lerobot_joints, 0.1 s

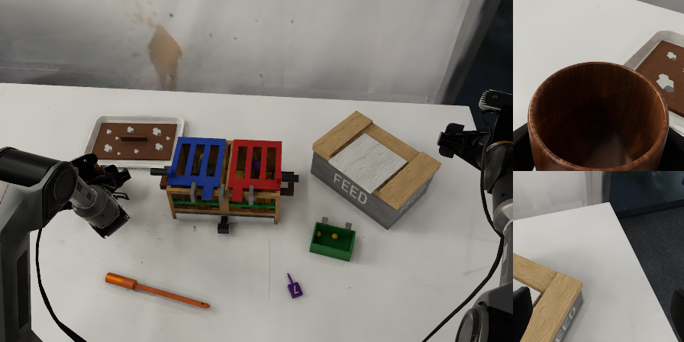R joints -25 78 -59 5 22 -5, 387 -415 273, 78 -24 -57, -29 -96 0, 99. L joints -15 123 -46 -57 -53 14, 437 364 41, 71 56 -43, 62 -79 0, 76. Camera -152 -69 821, 63 5 -77, 8 -100 0
{"right_j1.pos": -25.0, "right_j2.pos": 77.8, "right_j3.pos": -59.0, "right_j4.pos": 4.6, "right_j5.pos": 21.6, "right_j6.pos": -4.8, "right_grip.pos": 99, "left_j1.pos": -15.1, "left_j2.pos": 122.8, "left_j3.pos": -46.4, "left_j4.pos": -57.4, "left_j5.pos": -52.9, "left_j6.pos": 13.7, "left_grip.pos": 76}

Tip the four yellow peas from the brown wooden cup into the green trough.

{"right_j1.pos": -24.8, "right_j2.pos": 77.6, "right_j3.pos": -58.4, "right_j4.pos": 5.1, "right_j5.pos": 21.1, "right_j6.pos": -4.8, "right_grip.pos": 100, "left_j1.pos": -15.2, "left_j2.pos": 123.6, "left_j3.pos": -46.7, "left_j4.pos": -57.4, "left_j5.pos": -53.6, "left_j6.pos": 13.1, "left_grip.pos": 41}
